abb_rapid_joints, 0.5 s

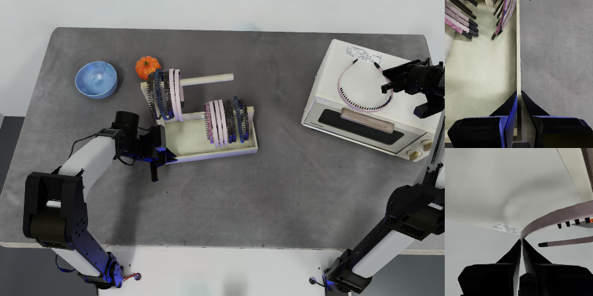R joints -23 113 121 -62 -34 145, 485 -404 261, 64 32 -70, -41 91 5, 1. L joints -7 104 60 -33 39 71, 332 157 34, 8 -64 -77, -99 -14 1, 5. Camera 4 0 929, 38 1 -93, 1 -100 -1
T_ROB_R: MoveAbsJ [-22.8,112.9,120.9,-62.4,-33.6,145.0], vmax, fine, tool0;
T_ROB_R: g_MoveTo 1.5;
T_ROB_L: MoveAbsJ [-6.7,103.6,59.9,-33.5,38.5,70.6], vmax, fine, tool0;
T_ROB_L: g_MoveTo 5.4;

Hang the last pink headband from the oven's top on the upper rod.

T_ROB_R: MoveAbsJ [-13.7,102.8,108.0,-55.2,-34.6,116.3], vmax, fine, tool0;
T_ROB_R: g_MoveTo 0.0;
T_ROB_L: g_MoveTo 0.0;
